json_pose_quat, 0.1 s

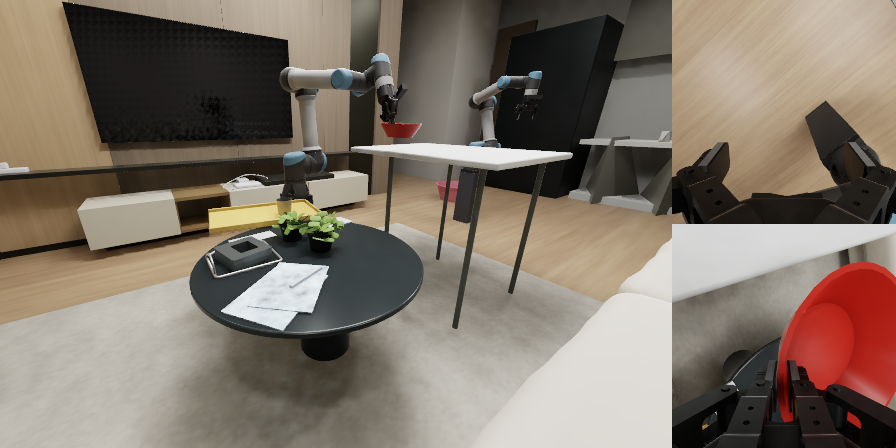R 494 -634 837, 46 -14 -88, 84 -25 48, 7. L 331 850 876, -3 1 -100, -65 -76 1, 85. Camera 1373 -1480 838, -79 51 -34, 55 84 0
{"right": {"position": [0.494, -0.634, 0.837], "rotation": [0.200, 0.777, 0.579, 0.147], "gripper": 0.007}, "left": {"position": [0.331, 0.850, 0.876], "rotation": [0.001, 0.939, -0.344, -0.017], "gripper": 0.085}}

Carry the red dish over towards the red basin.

{"right": {"position": [0.495, -0.585, 0.842], "rotation": [0.193, 0.748, 0.616, 0.157], "gripper": 0.000}}
